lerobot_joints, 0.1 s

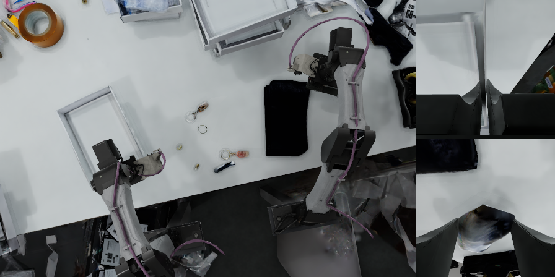R joints -17 134 117 -73 0 -81, 418 -394 51, -1 0 -100, 90 -44 -1, 68. L joints 16 88 63 -66 0 92, 239 334 94, 0 0 -100, -97 -23 0, 5. Camera 256 51 1223, 5 -1 -100, -19 -98 0
{"right_j1.pos": -16.6, "right_j2.pos": 134.1, "right_j3.pos": 117.0, "right_j4.pos": -73.5, "right_j5.pos": -0.1, "right_j6.pos": -81.1, "right_grip.pos": 78, "left_j1.pos": 15.5, "left_j2.pos": 87.6, "left_j3.pos": 63.3, "left_j4.pos": -65.7, "left_j5.pos": -0.1, "left_j6.pos": 92.0, "left_grip.pos": 5}

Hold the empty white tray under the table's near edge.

{"right_j1.pos": -16.3, "right_j2.pos": 134.3, "right_j3.pos": 117.5, "right_j4.pos": -74.1, "right_j5.pos": -0.4, "right_j6.pos": -67.5, "right_grip.pos": 58, "left_j1.pos": 7.5, "left_j2.pos": 85.1, "left_j3.pos": 59.5, "left_j4.pos": -66.3, "left_j5.pos": 0.3, "left_j6.pos": 84.1, "left_grip.pos": 0}
